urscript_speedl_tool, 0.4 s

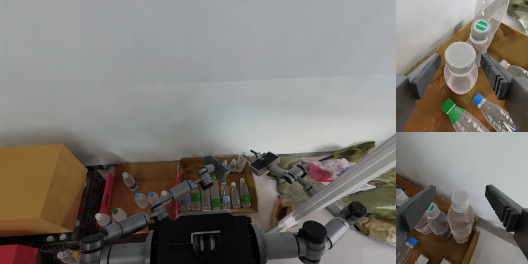R 309 1213 653, -48 49 73, 83 0 55, 54. L 167 1286 623, 49 71 50, 72 0 -70, 44. Camera 1486, 0 83 56, 100 0 0

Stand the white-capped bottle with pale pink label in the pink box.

speedl(in_tool([0.000, 0.000, 0.000, 0.00, 0.00, 0.00]), a=5) # right
rq_move(104) # right
speedl(in_tool([0.013, 0.000, -0.005, 0.00, 0.02, 0.01]), a=5) # left
rq_move(255) # left
